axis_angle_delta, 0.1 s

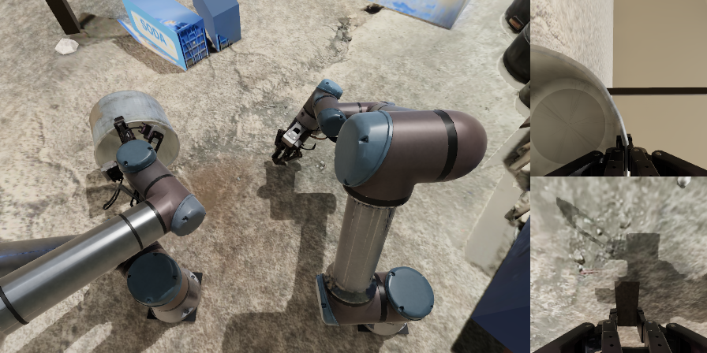R 466 13 64, -29 48 -83, -87 -49 2, 27. L 400 464 305, 83 55 -2, 2 1 100, 4. Camera -154 32 944, 52 2 -85, 5 -100 1

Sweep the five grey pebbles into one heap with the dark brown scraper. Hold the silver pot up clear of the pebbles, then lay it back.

right position: -3.1 11.3 -0.1; rotation: -0.22 -0.28 -0.93 7.4; gripper: 0.0
left position: 0.0 0.0 0.0; gripper: 0.0
